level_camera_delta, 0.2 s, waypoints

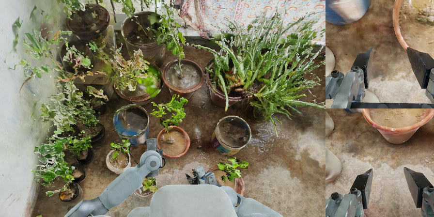R 152 1265 267, -39 76 52, 86 9 51, 44. L -35 1263 387, 2 90 44, 100 -5 5, 45. Camera 1463, 1 89 45, 100 -1 0

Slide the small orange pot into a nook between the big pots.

R500497563500517497501 L521510520503492502499
